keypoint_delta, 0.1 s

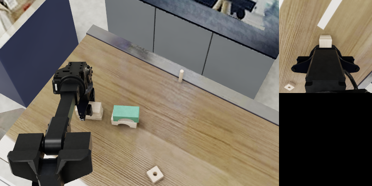R -120 796 421, -1 100 3, 10 -3 99, 27. Camera 841, 0 87 50, 100 0 0

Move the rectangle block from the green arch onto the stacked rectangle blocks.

R501492501497501473503499530
